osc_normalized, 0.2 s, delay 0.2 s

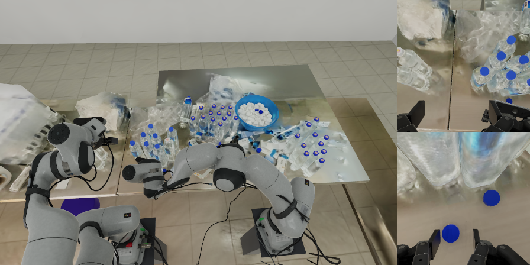R 312 287 35, 33 -10 -94, -25 -97 1, 50. L 349 439 393, 45 0 -89, 0 -100 0, 90. Camera -200 24 1236, 56 -3 -83, -8 -100 -1

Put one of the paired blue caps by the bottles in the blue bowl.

[0.001, 0.001, -0.004, 0.000, 0.000, 0.000, -0.10, 0.000, 0.000, 0.000, 0.000, 0.000, 0.000, -1.00]
